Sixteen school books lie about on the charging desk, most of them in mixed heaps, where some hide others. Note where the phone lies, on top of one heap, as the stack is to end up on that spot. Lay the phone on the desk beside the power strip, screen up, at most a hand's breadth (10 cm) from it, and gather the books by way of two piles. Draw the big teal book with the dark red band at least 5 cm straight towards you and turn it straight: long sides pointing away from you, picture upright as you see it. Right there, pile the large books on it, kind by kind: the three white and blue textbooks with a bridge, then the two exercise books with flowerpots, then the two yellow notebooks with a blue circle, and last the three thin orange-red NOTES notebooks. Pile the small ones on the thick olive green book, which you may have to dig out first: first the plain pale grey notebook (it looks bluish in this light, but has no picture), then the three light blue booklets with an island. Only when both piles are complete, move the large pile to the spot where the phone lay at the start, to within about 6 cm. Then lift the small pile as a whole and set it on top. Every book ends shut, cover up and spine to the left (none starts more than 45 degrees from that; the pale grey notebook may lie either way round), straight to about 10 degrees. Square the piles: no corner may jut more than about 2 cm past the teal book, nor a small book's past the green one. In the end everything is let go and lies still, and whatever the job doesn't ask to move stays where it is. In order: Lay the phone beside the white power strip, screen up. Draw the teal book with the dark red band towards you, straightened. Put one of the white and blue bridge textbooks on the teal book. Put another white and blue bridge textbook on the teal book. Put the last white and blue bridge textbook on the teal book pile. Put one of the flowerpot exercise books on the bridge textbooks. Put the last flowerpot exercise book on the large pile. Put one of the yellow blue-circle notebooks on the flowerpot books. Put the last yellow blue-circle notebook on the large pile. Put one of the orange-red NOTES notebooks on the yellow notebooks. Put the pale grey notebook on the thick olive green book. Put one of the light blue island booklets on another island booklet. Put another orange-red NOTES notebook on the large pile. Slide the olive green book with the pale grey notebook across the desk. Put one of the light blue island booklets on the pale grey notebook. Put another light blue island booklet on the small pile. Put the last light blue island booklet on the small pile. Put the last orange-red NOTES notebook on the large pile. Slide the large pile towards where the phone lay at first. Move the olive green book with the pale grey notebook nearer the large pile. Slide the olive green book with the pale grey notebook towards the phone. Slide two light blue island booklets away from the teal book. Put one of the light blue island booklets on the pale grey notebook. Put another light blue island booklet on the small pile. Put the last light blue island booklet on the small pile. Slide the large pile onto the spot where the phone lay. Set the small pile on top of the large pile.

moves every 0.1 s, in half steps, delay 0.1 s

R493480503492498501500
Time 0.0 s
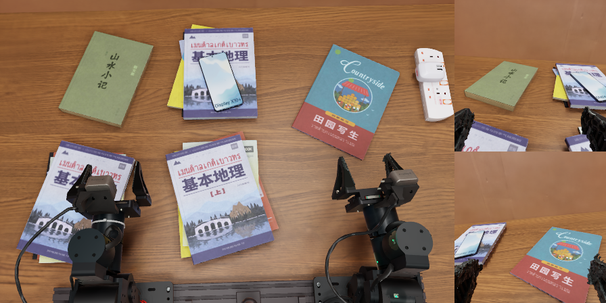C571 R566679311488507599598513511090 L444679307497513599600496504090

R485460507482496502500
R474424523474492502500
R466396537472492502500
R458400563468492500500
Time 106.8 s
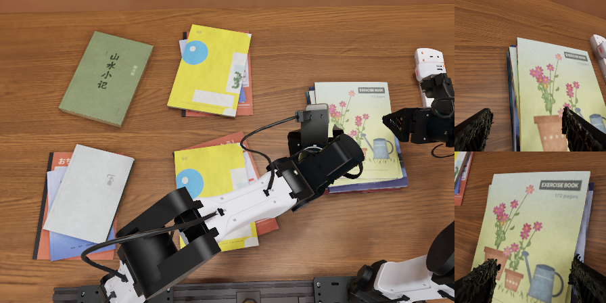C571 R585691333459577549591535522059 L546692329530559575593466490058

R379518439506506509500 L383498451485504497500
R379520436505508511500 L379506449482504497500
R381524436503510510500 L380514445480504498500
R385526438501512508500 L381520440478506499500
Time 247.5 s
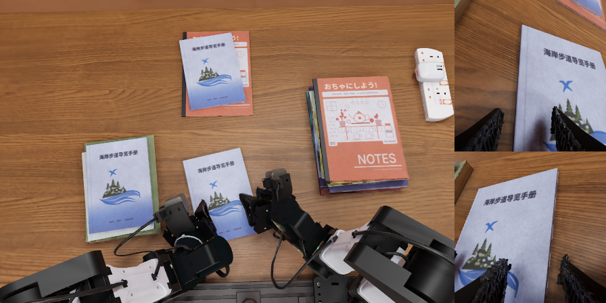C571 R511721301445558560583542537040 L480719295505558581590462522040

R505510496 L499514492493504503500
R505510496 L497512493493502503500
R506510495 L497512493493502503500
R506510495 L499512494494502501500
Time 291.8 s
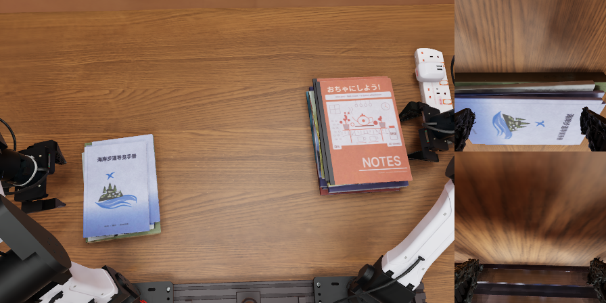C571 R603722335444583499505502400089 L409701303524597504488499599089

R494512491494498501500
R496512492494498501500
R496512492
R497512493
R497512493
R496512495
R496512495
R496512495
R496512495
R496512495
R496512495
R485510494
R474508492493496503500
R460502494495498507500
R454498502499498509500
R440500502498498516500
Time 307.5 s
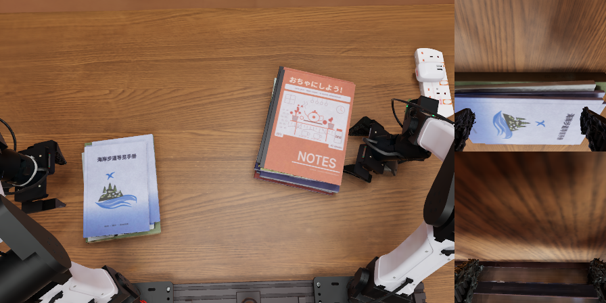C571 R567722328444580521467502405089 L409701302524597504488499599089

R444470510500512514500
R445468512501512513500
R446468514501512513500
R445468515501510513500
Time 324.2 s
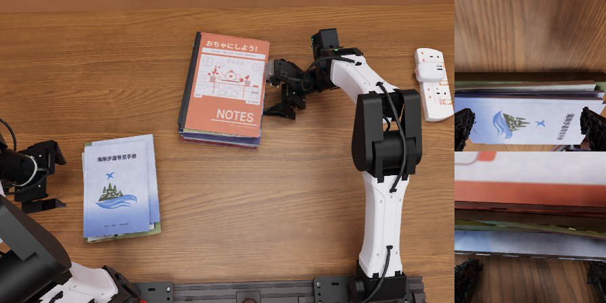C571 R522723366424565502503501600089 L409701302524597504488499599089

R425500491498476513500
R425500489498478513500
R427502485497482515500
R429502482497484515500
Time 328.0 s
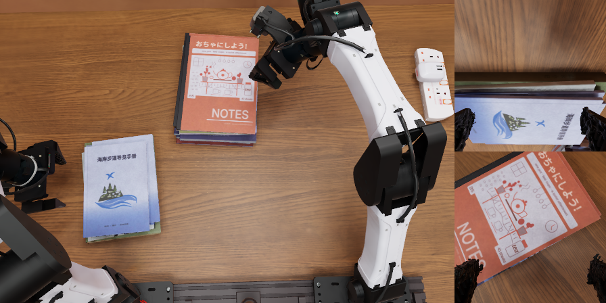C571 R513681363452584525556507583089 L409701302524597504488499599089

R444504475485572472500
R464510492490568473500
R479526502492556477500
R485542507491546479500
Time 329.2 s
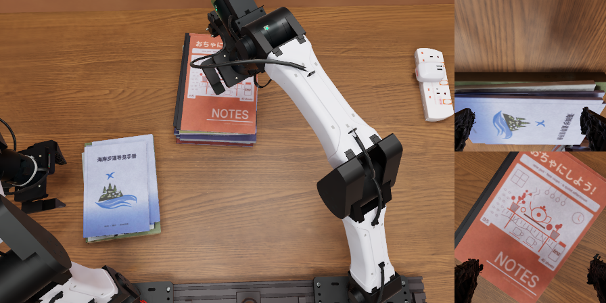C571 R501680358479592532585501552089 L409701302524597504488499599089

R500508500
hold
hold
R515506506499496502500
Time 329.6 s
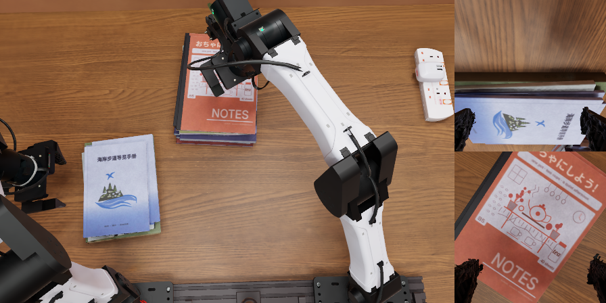C571 R501681358480593532585500552089 L409701302524597504488499599089

R531512515500494503500
R538512515504480508500
R547502516508468513500
R549484510512454521500
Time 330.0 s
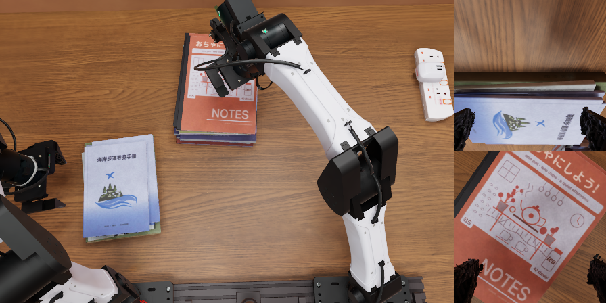C571 R506689361478593531583501556089 L409701302524597504488499599089

R543468508518444527500
R541468507518436530500
R539476503518430530500
R535482503520428531500
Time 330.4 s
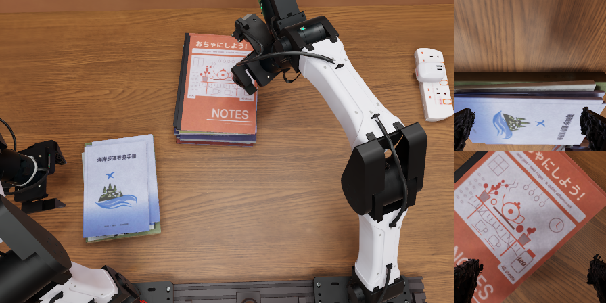C571 R515689366460587529567505574089 L409701302524597504488499599089

R532482503523426533500
R528490505522426535500
R528506505522426535500
R523516506520428534500
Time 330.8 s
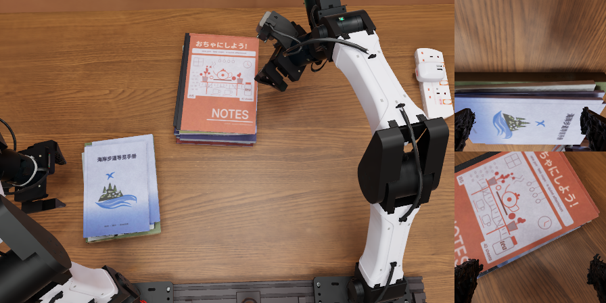C571 R524691368440578518536507593089 L409701302524597504488499599089

R519512508523432533500
R511516512525448530500
R505528513523462526500
R499544504516478519500
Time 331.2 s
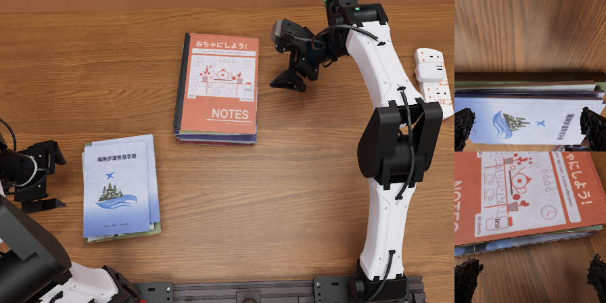C571 R527697370430571507515504599089 L409701302524597504488499599089

R497556505511486515500
R496576495502492511500
R497594490496496509500
R494598488494498508500
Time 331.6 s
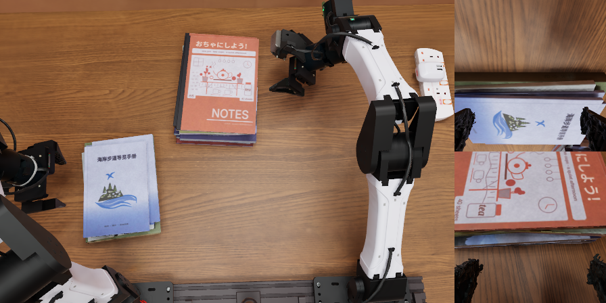C571 R526707372428568509510497599089 L409701302524597504488499599089

R488588486491498509500
R485564487491498509500
R481548489491498509500
R476534488493496507500
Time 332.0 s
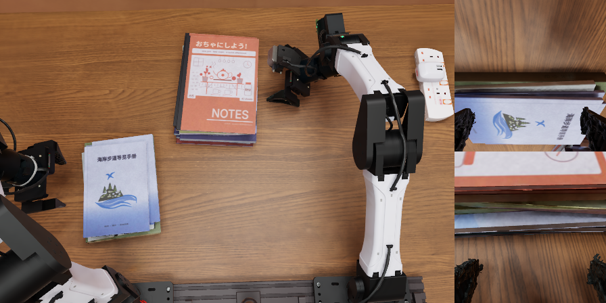C571 R526720373427568509510497599089 L409701302524597504488499599089

R475526487493494507500
R481520489494496508500
R488512496497498508500
R491508499500498507500
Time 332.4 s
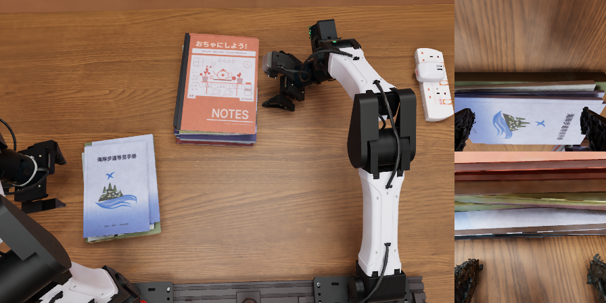C571 R523723372427568507508499600089 L409701302524597504488499599089

R493514495497498508500
R493514493495498507500
R493514493495498507500
R496514492497498505500
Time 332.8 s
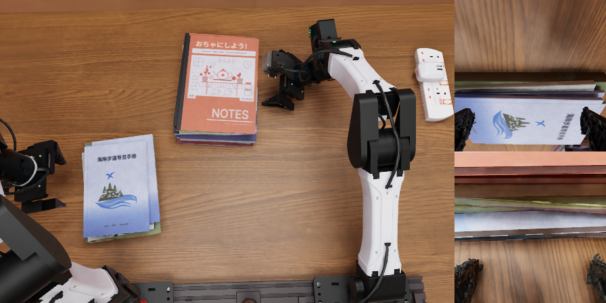C571 R523723372426567507508498600089 L409701302524597504488499599089

R496514492497498505500
R496514492495498504500
R496514492495498504500
R497512493
R501512496
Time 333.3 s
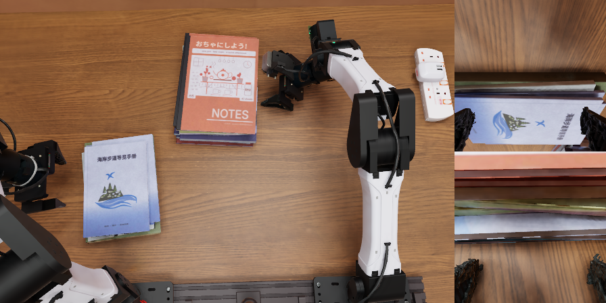C571 R522723372425565506508499600089 L409701302524597504488499599089

R502512497
R504512498
R504510498
R504510498
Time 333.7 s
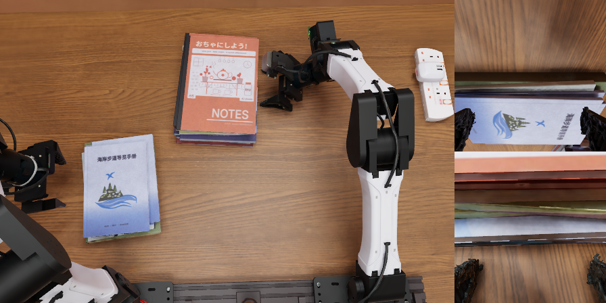C571 R522723371424564505507500600089 L409701302524597504488499599089

R506510499
R503510500
R503508500
R504508498
R504508498
R504508498
R504508498
R504508498
R504508498
R504508498
R504508498
R493510495
R483514493498498496500
R469514488497496498500
R459512486497494500500
R449510481497492505500
R451510480495492507500
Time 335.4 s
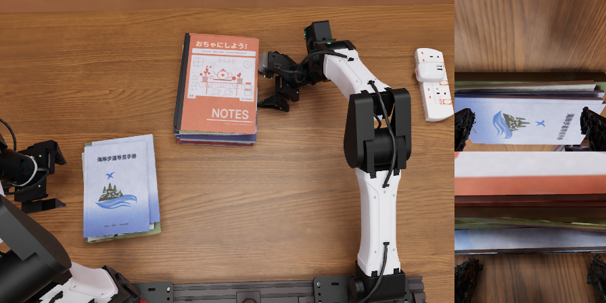C571 R518723370423564504505501600089 L409701302524597504488499599089

R458508483497492508500
R452506481496488509500
R450506484497486508500
R449508486498484506500
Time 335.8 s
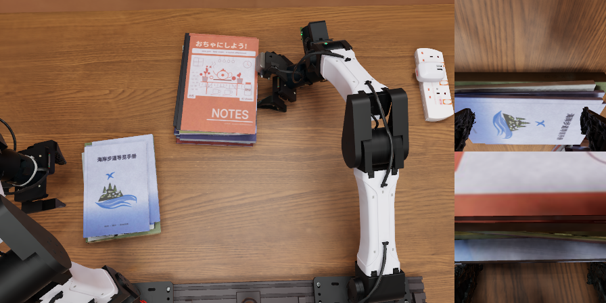C571 R518723371423564503505501600089 L409701302524597504488499599089

R447510485498484506500
R447512485498484506500
R447514482498484506500
R445516481497484505500
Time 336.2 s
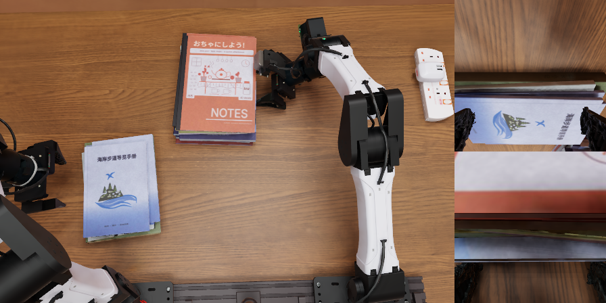C571 R517723372423564501502501600089 L409701302524597504488499599089

R443516480497484505500
R442516478497482505500
R442516478497482505500
R440516477497482508500
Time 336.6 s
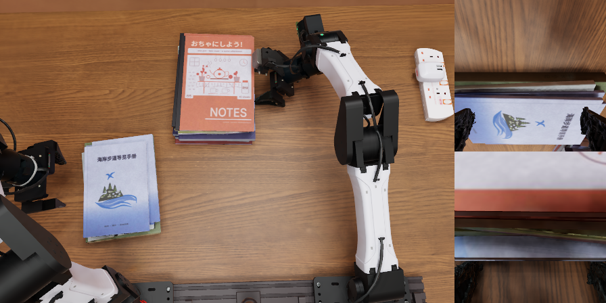C571 R516723373423564498498501600089 L409701302524597504488499599089

R441518476497484508500
R441518476495484507500
R452514478497488505500
R461512482498492503500
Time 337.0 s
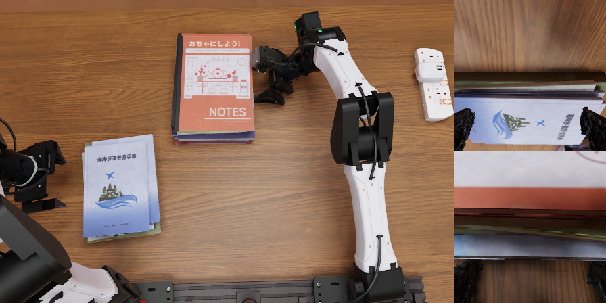C571 R515723374423564496496501600089 L409701302524597504488499599089

R481502489500496500500
R498492499501500498500
R517488500
R538484502501500496500
R545468505
R546452511
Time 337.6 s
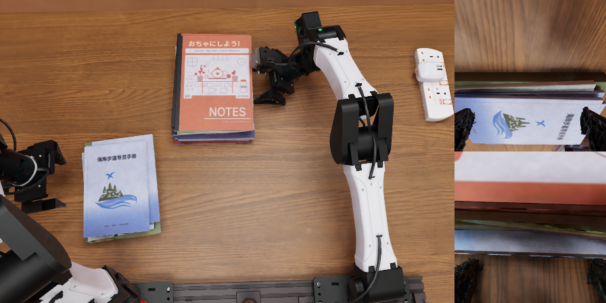C571 R518723372426567493493502600089 L409701302524597504488499599089

R536418515505506503500
R519386518507506507500
R501356520509512509500
R490338525511518508500
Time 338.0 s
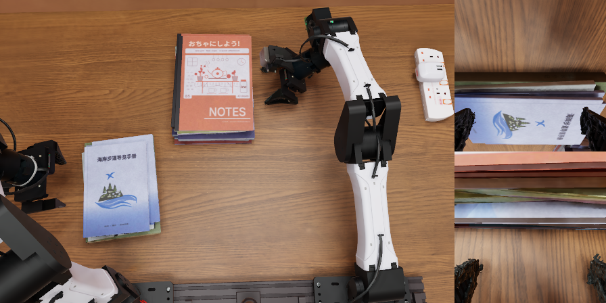C571 R523718372430571493496506600089 L409701302524597504488499599089

R490326517504540501500
R489294522505560493500
R471272506501574488500
R451280490495582487500
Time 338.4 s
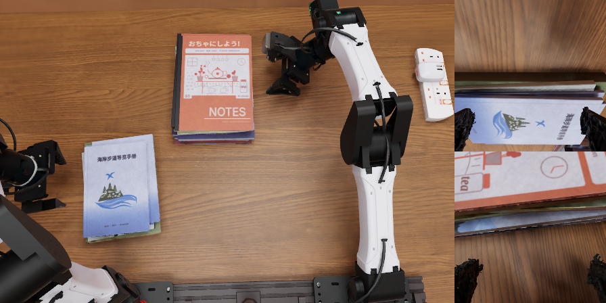C571 R523700374440579509521504598089 L409701302524597504488499599089

R425330467489588485500
R413376453484592484500
R415410447486592485500
R421422452489590488500
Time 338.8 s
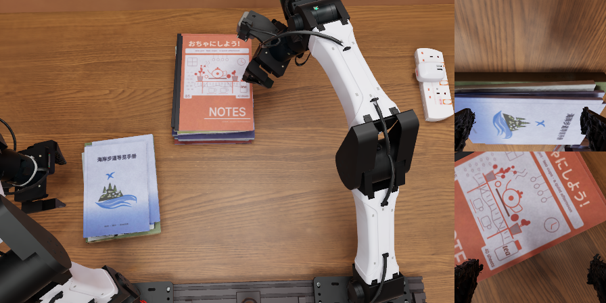C571 R508691366462590521555504583089 L409701302524597504488499599089

R439424465496582492500
R451418475501574496500
R461416492508560503500
R468438497507548507500
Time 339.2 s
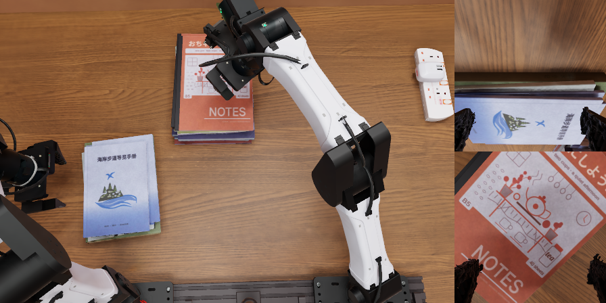C571 R501686360479594527576498565089 L409701302524597504488499599089

R480454498505534511500
R487456501504522515500
R487448501505514518500
R486446500505508518500
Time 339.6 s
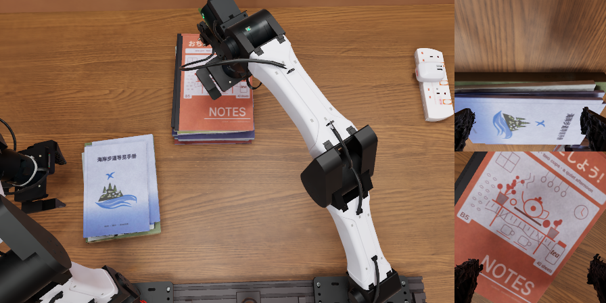C571 R500687360486595529583495556089 L409701302524597504488499599089

R484446498505506518500
R484450498505506518500
R486456495503504517500
R489462495502502514500
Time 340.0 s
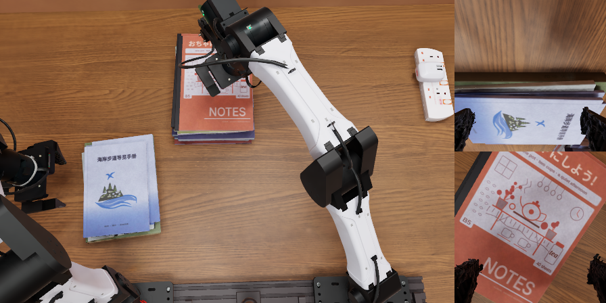C571 R499685360485594530585497553089 L409701302524597504488499599089

R492464497505500511500
R496464499504500508500
R498468499505500506500
R500478500
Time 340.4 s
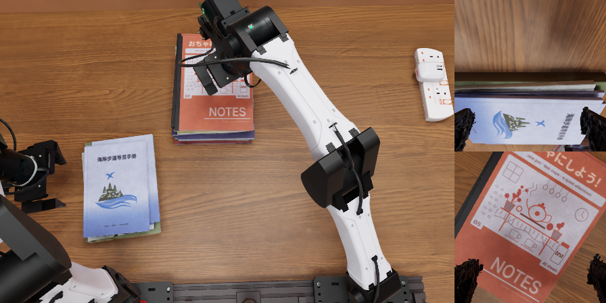C571 R498682360480593531585500553089 L409701302524597504488499599089

R503494500
R503508500
R503516500
R503514500
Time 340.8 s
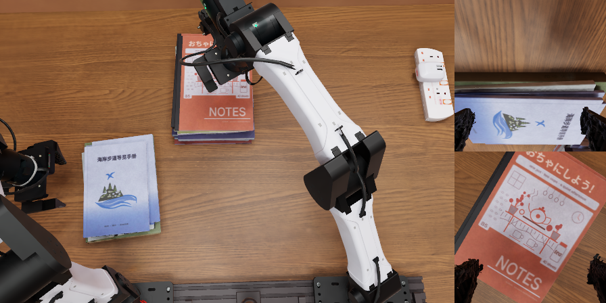C571 R498680359479592532585501553089 L409701302524597504488499599089

R501512498
R500508500
R500508500
R502508501
R502508501
R502508501
R488510482
R475514463
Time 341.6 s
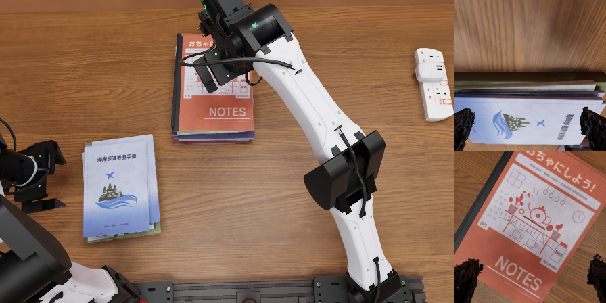C571 R497683359480593530585501553089 L409701302524597504488499599089

R463510445500488500500
R455488436505476503500
R452476429508460506500
R451478427508448506500
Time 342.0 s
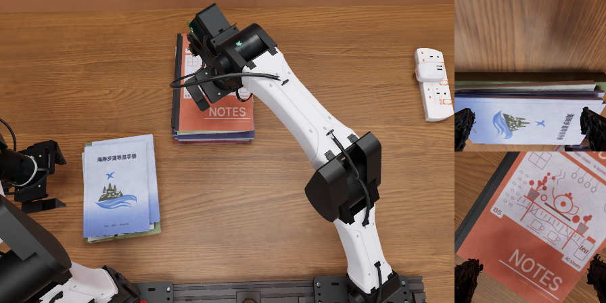C571 R491686349477593528577500563089 L409701302524597504488499599089

R446488418505440506500
R441494414504434508500
R440496411504432508500
R439492410504430508500
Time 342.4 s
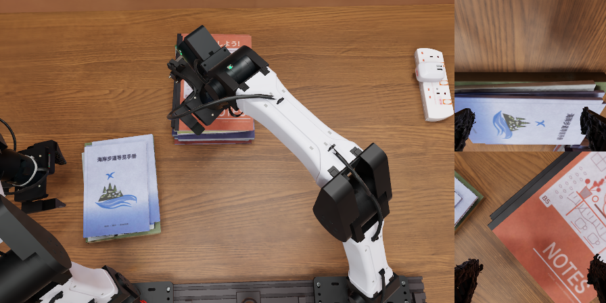C571 R483688336468593519554501584089 L409701302524597504488499599089

R440490408506430509500
R439490410505428511500
R440494408505428511500
R440496411505430511500
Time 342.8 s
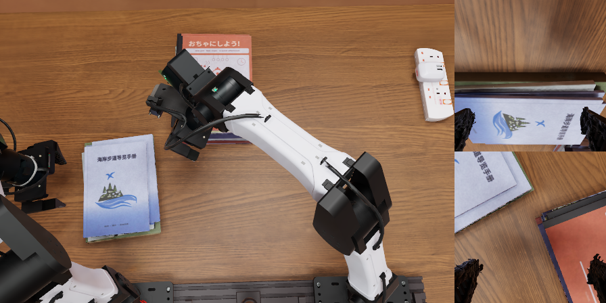C571 R474689325462592509527502596089 L409701302524597504488499599089

R443506414505432511500
R448514421505434511500
R460538435501450508500
R468560448500464507500
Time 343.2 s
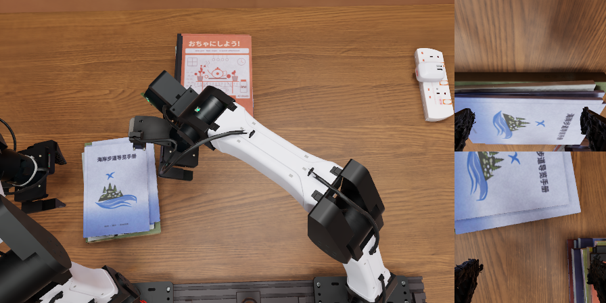C571 R466692314456590499496499600089 L409701302524597504488499599089

R482570463496480502500
R491568474496488499500
R496548485496492499500
R498536486495494497500
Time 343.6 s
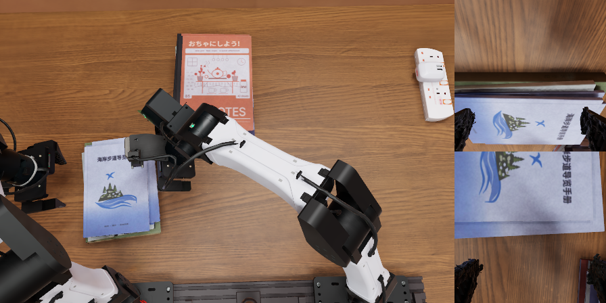C571 R464700311455589497489498599089 L409701302524597504488499599089

R496526488494494498500
R496522488496496499500
R496522488494496498500
R496522488494496498500
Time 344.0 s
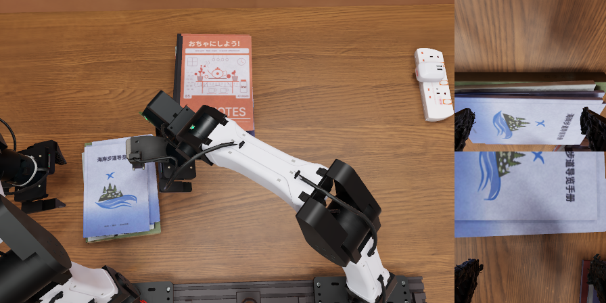C571 R464701311455589496489498599089 L409701302524597504488499599089

R495518489496496499500
R497510490
R499504494
hold
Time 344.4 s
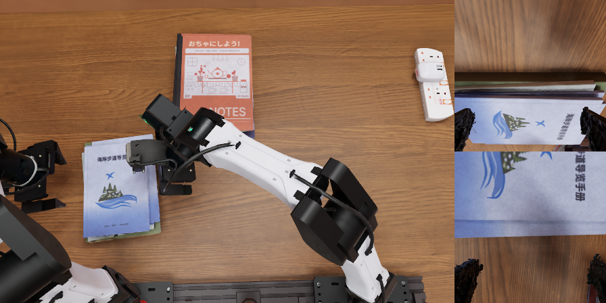C571 R464703309455589494487500599089 L409701302524597504488499599089

hold
hold
R499514502 L500516500500500493500
R499528502 L500530500502500487500
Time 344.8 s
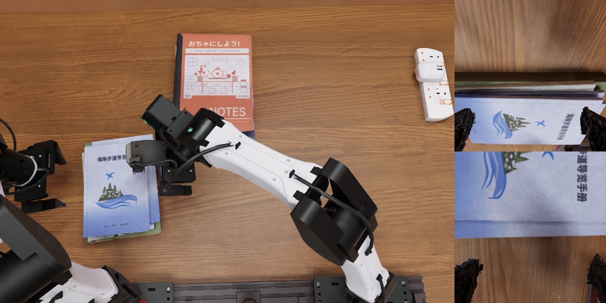C571 R463703310454589494487500599089 L409701302524597504488499599089

R501548498 L501552498503500478500
R505562496 L505568496503502468500
R505566496 L512574494504502463500
R502564497 L514572498507504463500
